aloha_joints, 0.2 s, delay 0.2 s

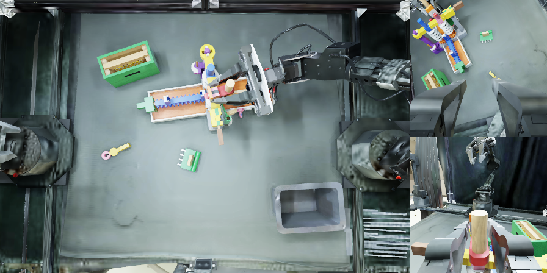R joints -40 12 40 119 71 32, 126 -22 201, -30 95 1, 95 30 1, 26. L joints -4 -63 32 3 77 20, 11 308 320, 0 -68 -73, -92 29 -27, 32. Camera -5 -7 717, 7 1 -100, 1 -100 0
[-0.067, -1.101, 0.556, 0.052, 1.350, 0.342, 0.50, -0.697, 0.202, 0.694, 2.073, 1.239, 0.557, 0.40]

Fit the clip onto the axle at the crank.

[-0.067, -1.101, 0.556, 0.052, 1.350, 0.342, 0.50, -0.697, 0.213, 0.695, 2.079, 1.248, 0.545, 0.00]
